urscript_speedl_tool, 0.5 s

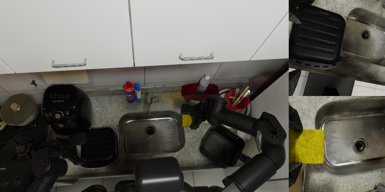R 283 1245 403, -18 98 2, 6 -1 100, 65. L -314 1136 205, 32 94 10, 32 0 -95, 90. Camera 1377, 0 91 42, 100 0 0

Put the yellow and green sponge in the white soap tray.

speedl(in_tool([-0.042, 0.043, -0.003, -0.01, 0.00, 0.08]), a=5) # right
rq_move(111) # right
speedl(in_tool([0.000, 0.000, 0.000, 0.00, 0.00, 0.00]), a=5) # left
rq_move(12) # left
